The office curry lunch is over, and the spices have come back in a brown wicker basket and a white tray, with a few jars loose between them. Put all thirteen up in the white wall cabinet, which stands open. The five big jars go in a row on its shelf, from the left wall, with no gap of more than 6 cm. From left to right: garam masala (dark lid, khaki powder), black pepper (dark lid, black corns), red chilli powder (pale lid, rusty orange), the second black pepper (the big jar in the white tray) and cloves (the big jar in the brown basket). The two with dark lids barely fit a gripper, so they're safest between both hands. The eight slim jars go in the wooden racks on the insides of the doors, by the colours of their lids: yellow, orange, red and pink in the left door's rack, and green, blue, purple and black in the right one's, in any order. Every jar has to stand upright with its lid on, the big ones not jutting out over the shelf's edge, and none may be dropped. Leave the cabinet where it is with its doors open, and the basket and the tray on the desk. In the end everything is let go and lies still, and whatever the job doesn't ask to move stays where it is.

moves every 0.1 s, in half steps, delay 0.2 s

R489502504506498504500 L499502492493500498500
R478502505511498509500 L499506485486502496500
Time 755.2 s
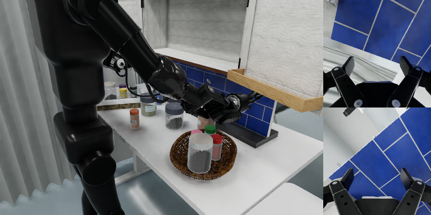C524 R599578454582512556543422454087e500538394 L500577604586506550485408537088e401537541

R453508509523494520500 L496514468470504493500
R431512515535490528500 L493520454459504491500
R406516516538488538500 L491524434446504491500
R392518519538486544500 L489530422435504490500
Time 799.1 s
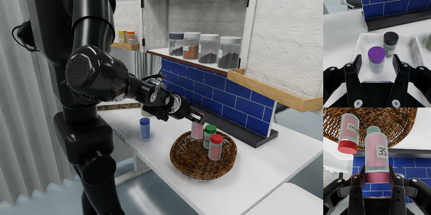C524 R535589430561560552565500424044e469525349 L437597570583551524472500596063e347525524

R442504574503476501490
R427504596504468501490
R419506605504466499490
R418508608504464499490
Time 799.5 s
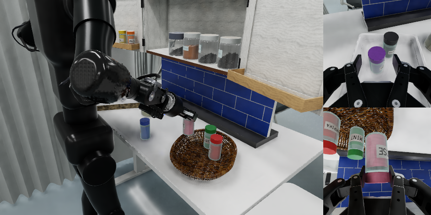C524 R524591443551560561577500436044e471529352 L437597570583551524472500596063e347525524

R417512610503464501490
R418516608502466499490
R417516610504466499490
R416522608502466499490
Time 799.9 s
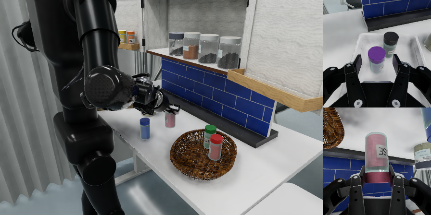C524 R507594464534560572590500457044e474537361 L437597570583551524472500596063e347525524

R418524608502466499490
R427528596502470499490
R435530583500474500490
R459534554500484500490
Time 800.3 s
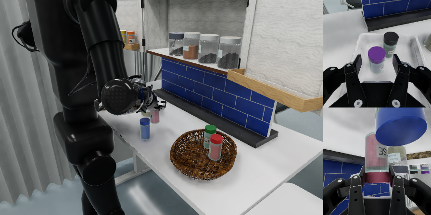C524 R490601483517560578598500479044e476545373 L437597570583551524472500596063e347525524

R479534532502492499490
R494528513
R496518508
R497508505501498497519
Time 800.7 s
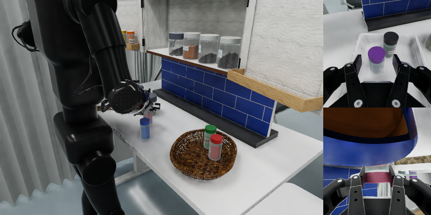C524 R485608490511560579599501486044e477549381 L437597570583551524472500596063e347525524

R495502504499498498519
R497498505500500500517
R497498505
R499498503
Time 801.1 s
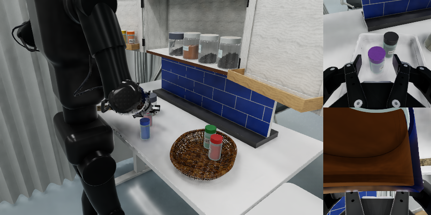C524 R485609490511560579599500486061e477549382 L437597570583551524472500596063e347525524

hold
hold
R499492496
R499488490
R496478476
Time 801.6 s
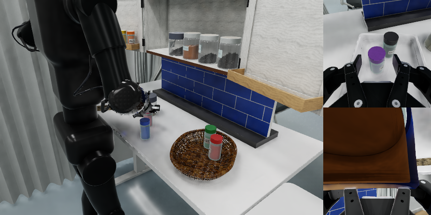C524 R485608490511559580599500486062e477549381 L437597570583551524472500596063e347525524

R497470465
R496462444
R496460425500504500500
R495474396500512500500
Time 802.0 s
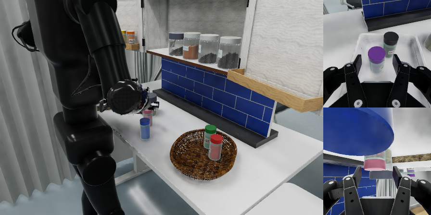C524 R484601485511559580599500487062e476545374 L437597570583551524472500596063e347525524

R493488378498518501500
R487508380494522502500
R485514393496524501500
R484514427496518501500
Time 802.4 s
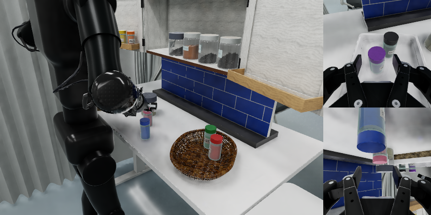C524 R483597464520558579597500475062e472536359 L437597570583551524472500596063e347525524

R486512452494510502500
R493504479
R497502491
hold
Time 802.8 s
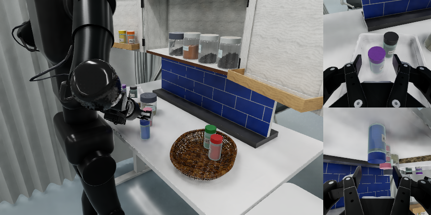C524 R481599454527560575594500466062e467531353 L437597570583551524472500596063e347525524

hold
R500510506 L509510503
R503520516 L518520504
R509532528 L530530507
R512538536 L537538509
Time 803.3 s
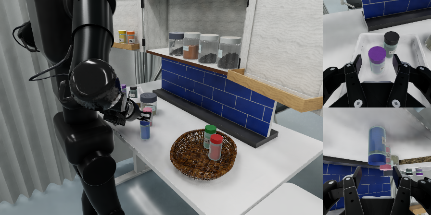C524 R482601455527560575594500466062e467532354 L439599570583551524472499596063e349527524

R511534534 L535534509
R508528531 L532526506
R504518520 L520516504
R503510514 L513510502
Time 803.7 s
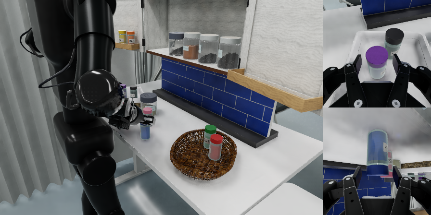C524 R484608460527560575594499466062e467538359 L445606572583551524472500596063e355533525

R500504506503500501460 L504506501500500500460
R499500504503500501460 L502502499500500500460
R498500501500500500460 L501500497500500500460
R498502501500500500460 L499500498500500500460
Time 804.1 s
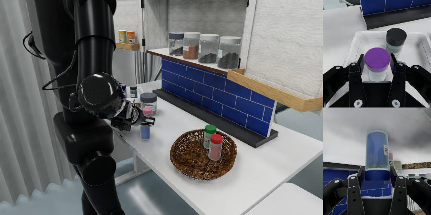C524 R484609462527559576594500466047e467540361 L446607573583551524472500596048e357535526

R498502501500500500460 L501502497500500500460
R498502501500500500460 L499502498500500500460
R497492499 L499492498
R497484499 L499484498
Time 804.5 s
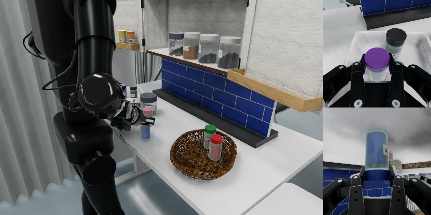C524 R484609462527559576594500466044e467539361 L446607573583550524472500596044e356534525

R500462500 L499460503
R502446499 L497444503
R504434499 L497434503
R501432497 L496436501
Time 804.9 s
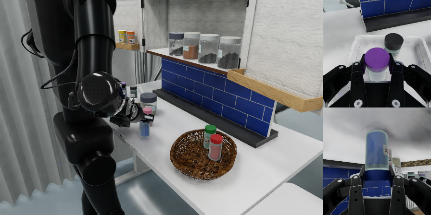C524 R484604462527560576594500466044e467538360 L447602572583550524472500596044e354532526

R501450497 L496452501
R502466499 L496468501
R504484499 L496486501
R502492499 L499494503
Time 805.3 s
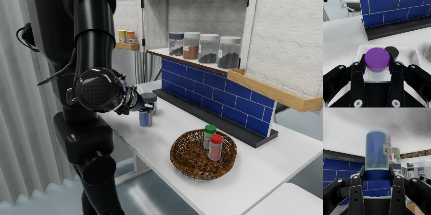C524 R484592462527560576594500466044e468535356 L446591572583551524472500596044e350525527

hold
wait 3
R515490499 L503494489500504500490
R525482500499498498490 L507490477498508501490
R554460499499494498490 L517484444499518503490
